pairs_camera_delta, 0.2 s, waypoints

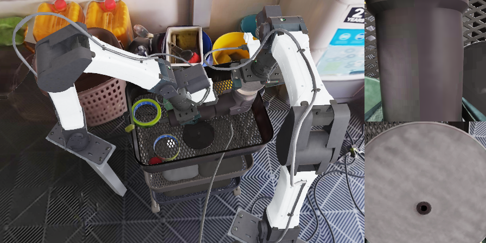R 196 -106 854, -10 35 93, 99 -10 14, 96. L 28 -28 954, 31 33 89, 28 86 -42, 61. Camera 885, 0 -43 -90

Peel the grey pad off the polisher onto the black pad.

R: position x=+0 y=-1 z=-2 rotation rx=+0.6 ry=-0.5 rz=+0.2 grip=-5 | L: position x=+0 y=-1 z=+0 rotation rx=+0.0 ry=+0.3 rz=-0.2 grip=+15
